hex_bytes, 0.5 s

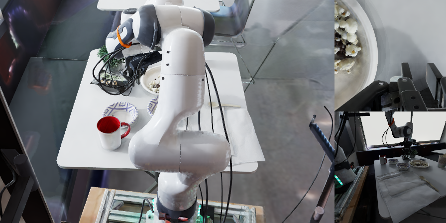R -127 989 1191, -1 100 -1, -81 -1 -59, 23. Camera 1063, 1 70 71, 100 -1 0

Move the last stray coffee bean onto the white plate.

8CCAF37D8801809632BBC
